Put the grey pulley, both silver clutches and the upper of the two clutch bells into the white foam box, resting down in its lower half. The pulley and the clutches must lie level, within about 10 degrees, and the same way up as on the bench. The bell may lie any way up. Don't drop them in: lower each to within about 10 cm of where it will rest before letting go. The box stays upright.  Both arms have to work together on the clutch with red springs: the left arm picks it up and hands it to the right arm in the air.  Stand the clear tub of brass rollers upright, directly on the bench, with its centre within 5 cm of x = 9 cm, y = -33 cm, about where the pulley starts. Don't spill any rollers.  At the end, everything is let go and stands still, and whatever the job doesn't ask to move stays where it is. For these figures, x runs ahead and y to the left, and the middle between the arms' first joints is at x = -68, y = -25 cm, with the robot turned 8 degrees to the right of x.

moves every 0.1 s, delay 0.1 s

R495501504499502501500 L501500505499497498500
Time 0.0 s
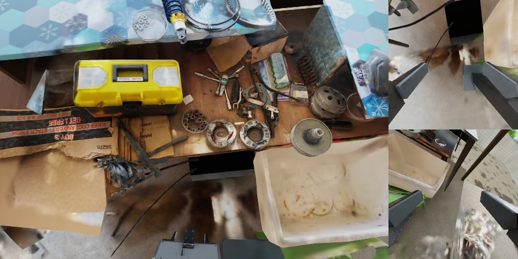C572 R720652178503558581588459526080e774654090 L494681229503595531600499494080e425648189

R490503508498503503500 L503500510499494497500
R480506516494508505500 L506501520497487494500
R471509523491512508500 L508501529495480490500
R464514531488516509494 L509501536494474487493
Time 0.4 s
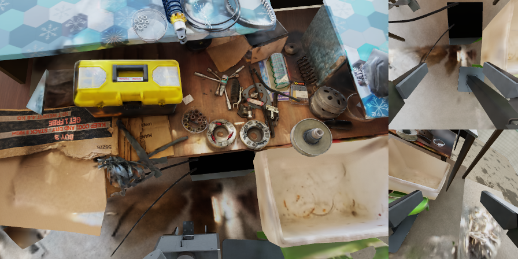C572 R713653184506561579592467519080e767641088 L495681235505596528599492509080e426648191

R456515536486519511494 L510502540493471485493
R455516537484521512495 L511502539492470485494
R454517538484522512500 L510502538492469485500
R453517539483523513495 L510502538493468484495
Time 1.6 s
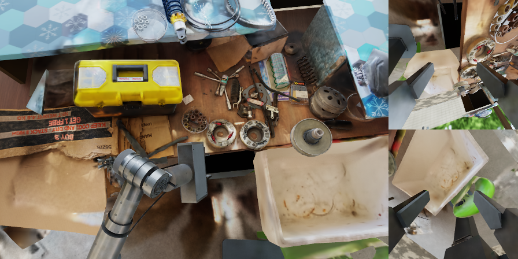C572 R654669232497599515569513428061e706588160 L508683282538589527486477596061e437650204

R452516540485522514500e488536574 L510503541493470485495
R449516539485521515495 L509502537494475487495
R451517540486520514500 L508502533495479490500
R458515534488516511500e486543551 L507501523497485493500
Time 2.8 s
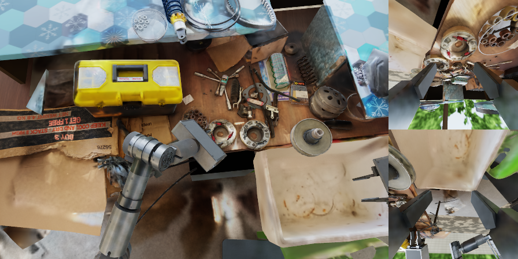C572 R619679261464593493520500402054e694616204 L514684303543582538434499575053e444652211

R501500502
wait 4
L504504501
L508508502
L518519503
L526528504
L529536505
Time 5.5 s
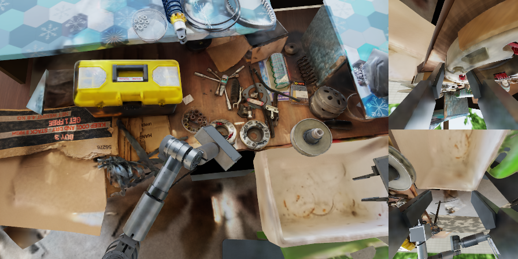C572 R619679261464593493520500402054e694616204 L530709307543582538434499575028e449661216

L506472495
L503458494
L517460481501505500490
L532469467501509500490
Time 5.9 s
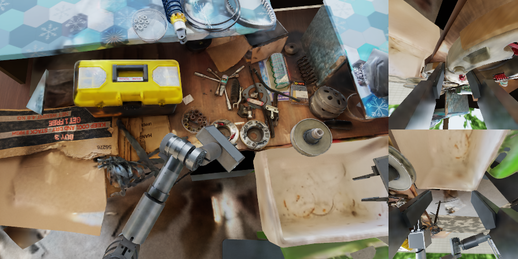C572 R619679261464593493520500402054e694616204 L533698302543583536435501576028e450656216

L542487458501511500490
L546500455501512500490
L547505453500513500490
L547505454500513500490
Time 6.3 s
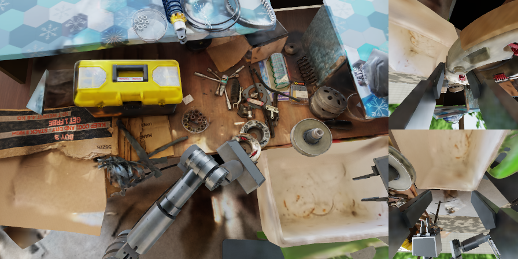C572 R619679261464593493520500402054e694616204 L549696285548583529447501585028e451653216

L547505453500513500490
L547505453501513500490
L548506454501512500490
L549506454500512500490
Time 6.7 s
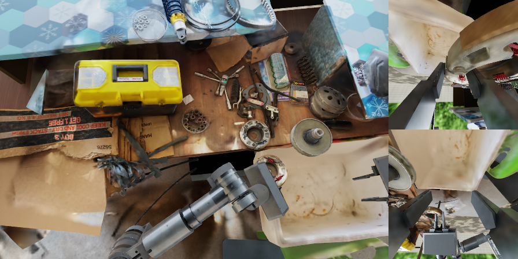C572 R619679261464593493520500402054e694616204 L571699262553582519465501594028e458652219

L552506458500511501490
L555506462501510501490
L560505468501508500490
L562505473500505500490
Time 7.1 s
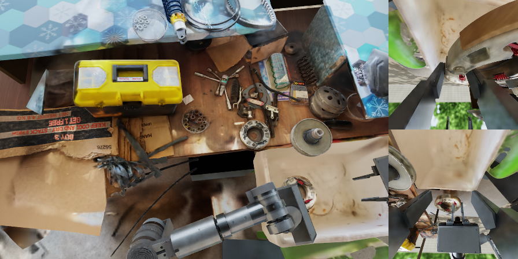C572 R619679261464593493520500402054e694616204 L593701246555582512478501597028e473650224

L556504481500503500490
L550504487
L534502492
L521501494
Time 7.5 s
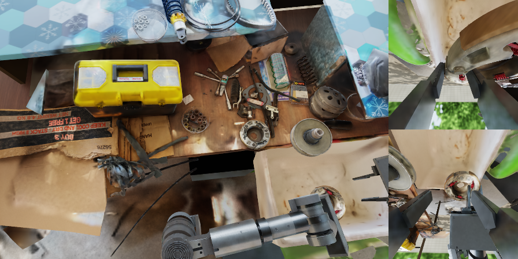C572 R619679261464593493520500402054e694616204 L613703239556582510480501598028e489646227

L509500498
L502499500
hold
hold
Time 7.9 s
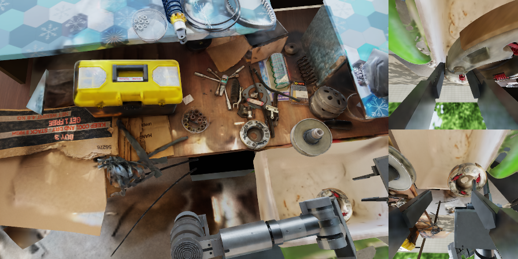C572 R619679261464593493520500402054e694616204 L615703239556583510480501598028e493646227

R498505499
R496510500
R491521499500500500495
R486531499500500500495e503518513
R485538498e503524517
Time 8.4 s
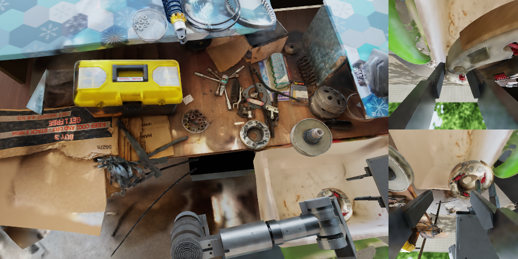C572 R617685262464593494519501402050e694618206 L615703239556582510480501598028e493646227

R481540497
R485534496
R490527496
R493519497e502517510
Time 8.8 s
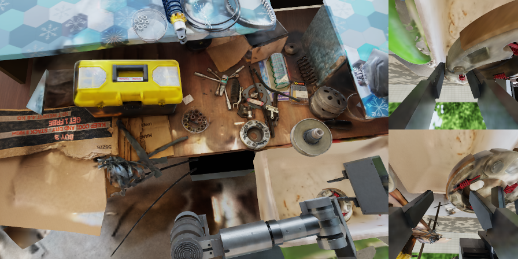C572 R610701261463593494519501402050e695626211 L615703239556582510480501598028e493646227

R495513498e503517509
R495505498499500501460
R499502499499500500460
R500500500500500500470
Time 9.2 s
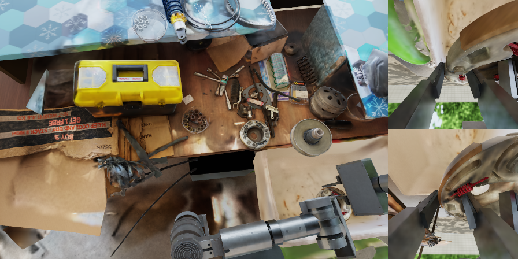C572 R608704260464593493519500402029e695630213 L615703239555583511480500598028e493646227

R500500500500500500473
R500500500500500500473
R500501500500500500473
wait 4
L500500500500501500519
L500500500500501500519
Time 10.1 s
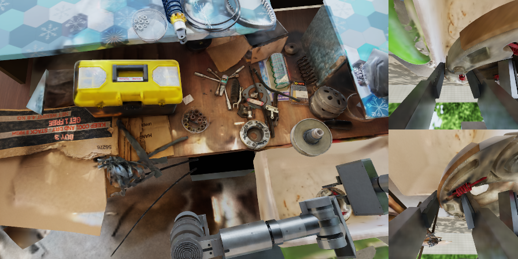C572 R608704260464593493519500402028e695630213 L615703239556582511482500598035e493646227

L501500500500499500511
hold
hold
hold
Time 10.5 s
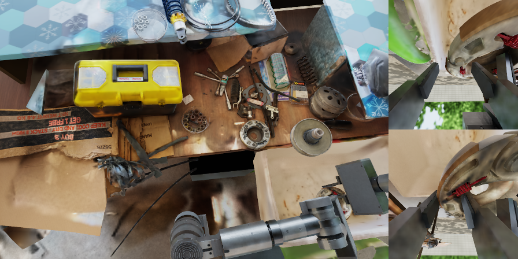C572 R609705260464593493520500402027e696631214 L615702239556582511481500598046e492645226

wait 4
R503506501 L497494499
R506513502 L494488499
R521523501500494500490 L487475498
R533530499500489500490 L481463497
R548533497500483500490 L472465510500497501500
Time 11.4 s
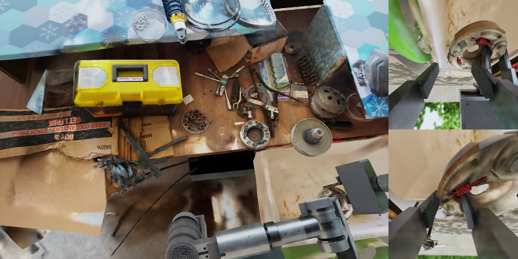C572 R614712260465593491526501404027e700633215 L611695238556582511481500598046e490643225

R558534494499476500490 L466472522499494502500
R561534495499475500490 L466484532499491502500
R560535495499475500490 L466495537499490503500
R556540495499476500490 L466498539498490503500
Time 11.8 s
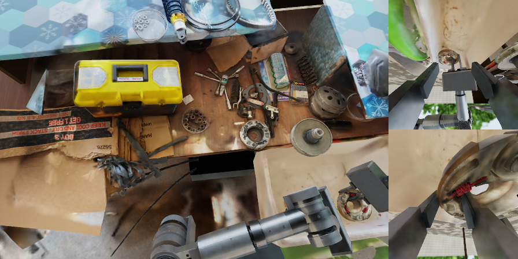C572 R638726257471593479560500420027e713643217 L598686248552584514472501596046e482638222

R551546495499476500490 L467499539498490503500
R543553494499477500490 L467500538499490503500
R535559495499479500490 L467499538499490503500
R525565496499481499490 L466499538498490503500
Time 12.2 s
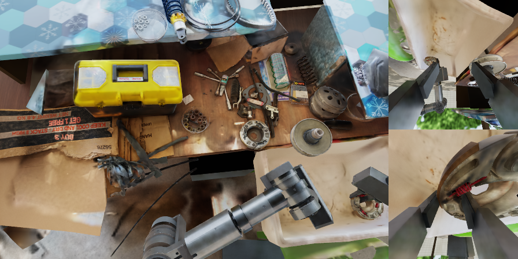C572 R660749255482593468588501452028e719656219 L583685266544588520456502590046e478638222

R516568496499482499490 L467499537498491503500
R509568495499483500490 L467499538498490503500
R507568495499485500490 L467500538498490503500
R505558495498488499490 L467500537499490503505
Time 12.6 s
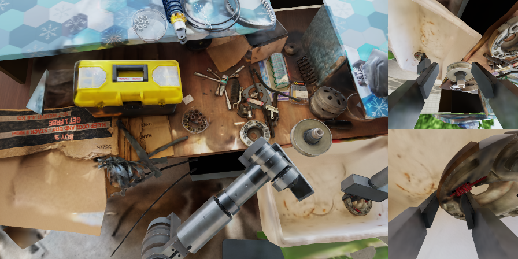C572 R666774255490593465596500473028e715671222 L570685281537590523445502584046e478638222

R503547495498490499490 L467500537499490503505
R500533497499494500490 L469500536498491503500
R500524497 L471500534498491503500
R500518499 L480500523499494502500
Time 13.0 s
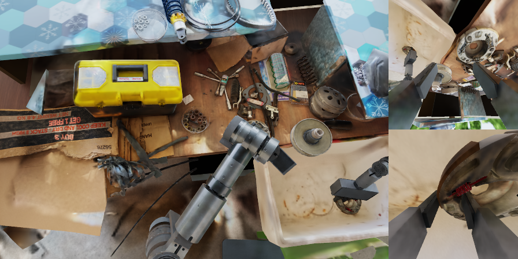C572 R667791254495593463599500485028e709683223 L557684297529592526434500575051e482638222

R500515499 L488500514500497501500
R500509499 L495501507
R500503499 L499500502
hold
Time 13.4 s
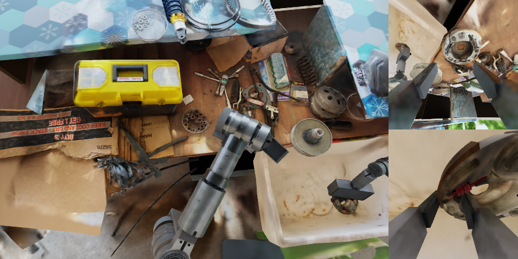C572 R667796254495593463599500485028e707687223 L552684303527593527430499572051e485638223

hold
hold
R500500500500500500514 L503505500
R500500499500500500513 L505509501
R501500499500500500507 L511520501
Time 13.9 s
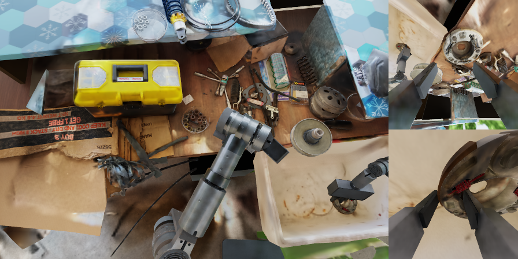C572 R667796254495593463599499485042e707687223 L553686303527593527431499572051e485640224

L516530501
R500493500 L518538502
R500487500 L517541504
R500471500 L511535503
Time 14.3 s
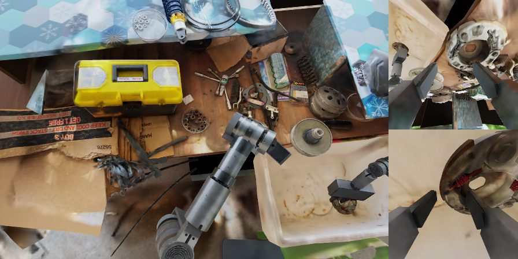C572 R667794254495593463599500485040e708684223 L560700305527592527431499572051e487645226

R500457500 L505528502
R501444501 L502520501
R502435502 L500515499
R503432501 L500507499499499500460
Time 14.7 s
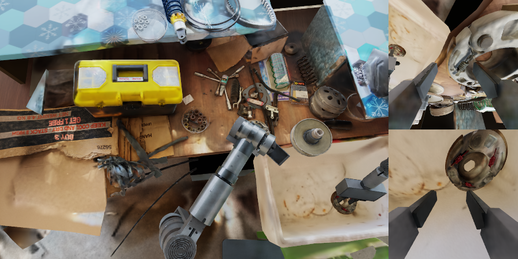C572 R667775253495592462599499485040e712673223 L562708305527593526431499572051e488649227

R504433501 L499502500499499500460
R511434499 L500500500500500500468
R518435496 L500500500500500500473
R528440493 L500500500500500500473
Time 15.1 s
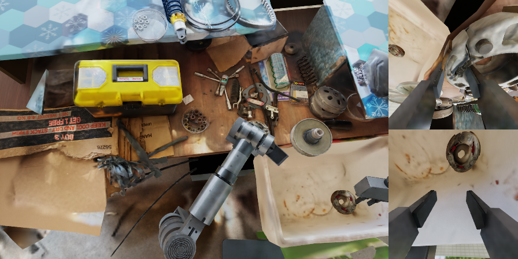C572 R670748251495592462599499485040e719655219 L562710305527593526431499572027e487650228

R535444490 L500500500500500500473
R543450486
R548456485
R544464487
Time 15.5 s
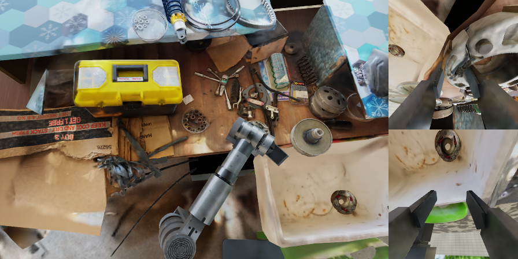C572 R687723244495593462599499485040e732640208 L562710305527593526431499572027e487650228

R539470489e526478475
R526479492e517484482
R517487495
R508494497
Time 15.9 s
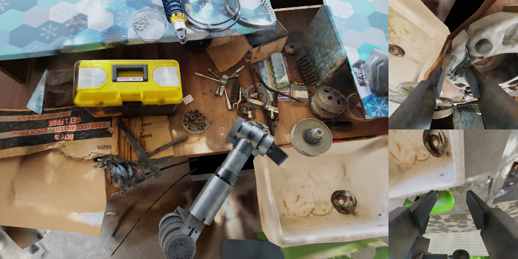C572 R699714240495593463599499484040e740633201 L562710305527593526431499572027e487650228

R502499500
hold
hold
L500493499
L501486498
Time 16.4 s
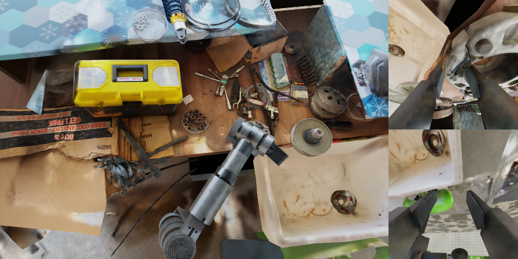C572 R700713240494593463599500484040e741633200 L562710305526593526430500572027e487649227

L506474489
L511464479
L530468470501498500490
L546477466501495500490
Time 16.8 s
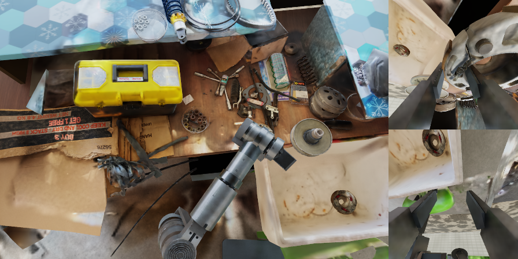C572 R700713240494593463599500484040e741633200 L565701298525593525428500570027e489644226

L557490468501494500490
L562498473501492500490
L563506474501492501490
L564511474501492501490
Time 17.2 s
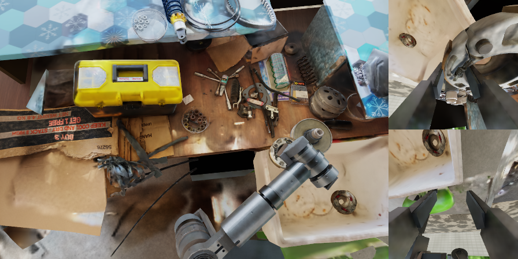C572 R700713240494593463599500484040e741633200 L588698285523593529420501560027e502637223

L557528477500493501490
L549543481500494501490
L532557488500496501490
L519566493
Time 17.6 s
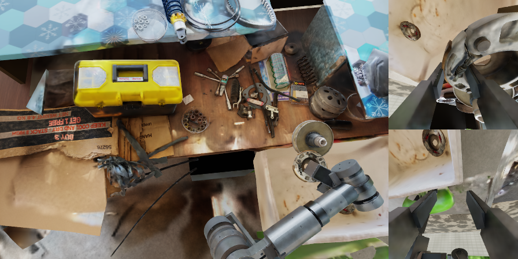C572 R700713240494593463599500484040e741633200 L612713275519593532413501550027e521641222

L507568498
L501568501
L499569502
L500569501
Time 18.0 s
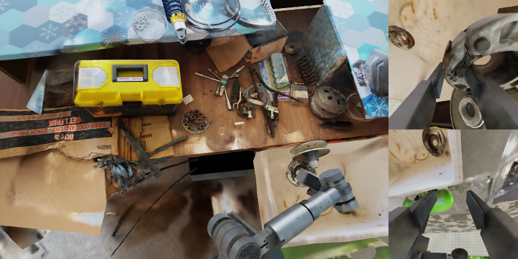C572 R700713240494593463599500484040e741633200 L613740276518593532413500550027e525653225

L500569501
L500569501
L500568501
L500568500
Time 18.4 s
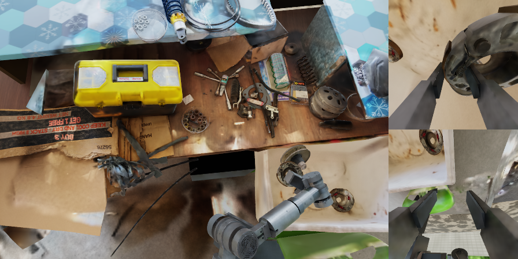C572 R700713240494593463599500484040e741633200 L613771278518593532413500550027e529671226

L500557498
L500546498
L501532499
L500524498
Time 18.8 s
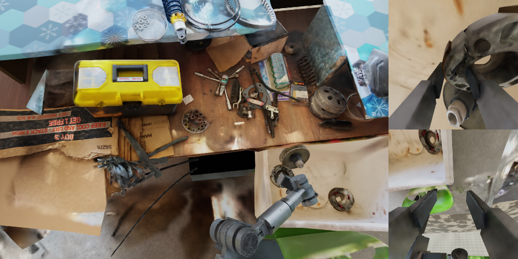C572 R700713240494593463599500484040e741633200 L613791278518593532413500550027e532685225

L500517499
L500515499
L501508500500500500514
L501502499500500500513
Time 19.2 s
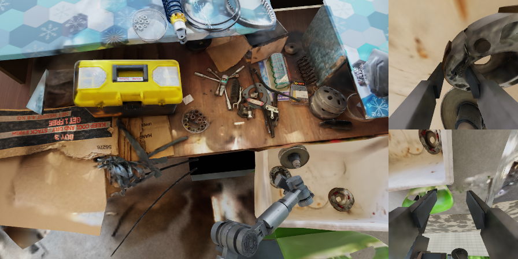C572 R700713240494593463599500484040e741633200 L613797278518593532413500550032e533690224

L501499500500500500507
hold
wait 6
L500494500
L500487501
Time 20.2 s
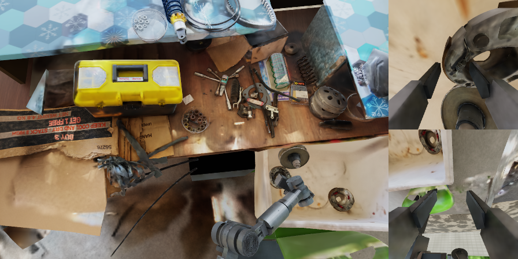C572 R700713240494593463599500484040e741633200 L614796278518593532414500550041e533688224

L499472501
L499459501
L498445504502500499500
L496436504
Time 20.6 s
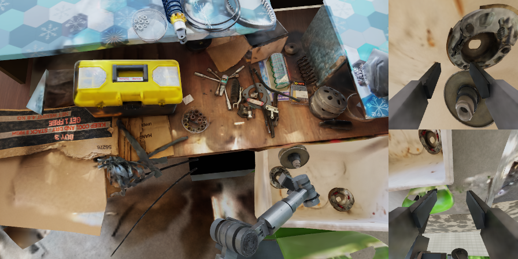C572 R700713240494593463599500484040e741633200 L614783277519593532414500551041e531680226

L494433505503499499507
L493432507504499498507
L493432505504500498507
L493432506504499498505
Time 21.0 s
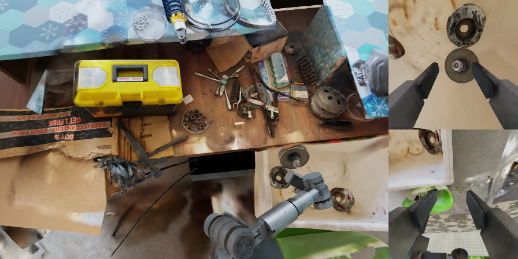C572 R700713240494593463599500484040e741633200 L611753279520591536413500550051e523660227

L493433505504499498506
L493433505504500498505
L493432505504500498506e484470493
L493433504504499498505
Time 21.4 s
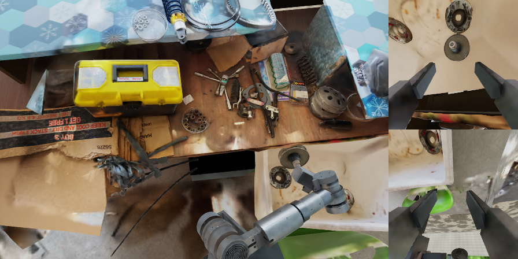C572 R700713240494593463599500484040e741633200 L608725280523589540413500549060e516645225

L493433505504499497507
L491433509505500497506
L484438518508500497507
L480443526510499496506
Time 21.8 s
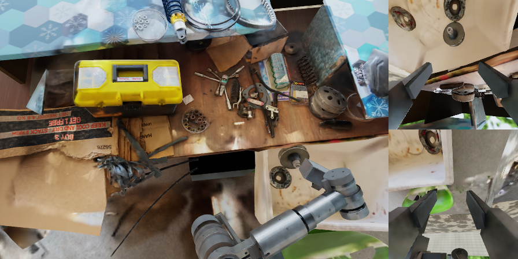C572 R700713240494593463599500484040e741633200 L605702283525585545413500549068e510636222

L477460531509499495505
L476475534509499494500
L480487526507499496500
L487496515504500498500
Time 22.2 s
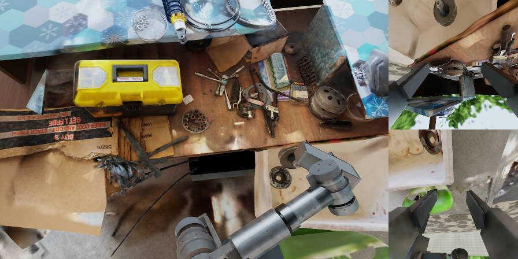C572 R700713240494593463599500484040e741633200 L597685295532576557412500548075e500631221

L494499506
L497501502
hold
hold
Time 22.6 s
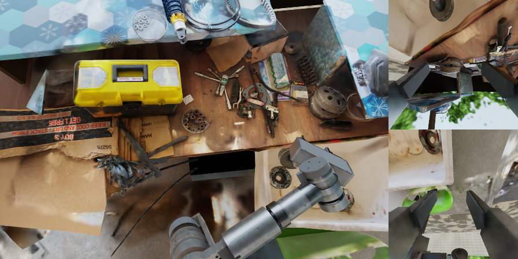C572 R700713240494593463599500484040e741633200 L595684298533574559413500549075e497632221

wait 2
R495500499502497501500
R489501498503493502500
R477501496504486503505
R466503495507480505505
R455503494509473506507
